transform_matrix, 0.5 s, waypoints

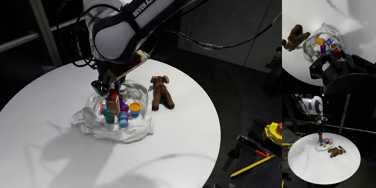R 649 134 177, 2 -1 -100, 1 100 -1, 44. Camera 254 444 608, 49 -58 -65, -77 -64 0
matrix: -1.000 0.006 0.016 0.649 0.006 1.000 -0.015 0.134 -0.016 -0.015 -1.000 0.177; gripper: 0.044

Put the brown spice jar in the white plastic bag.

matrix: -1.000 -0.011 -0.005 0.670 -0.011 1.000 0.004 0.003 0.005 0.004 -1.000 0.195; gripper: 0.003
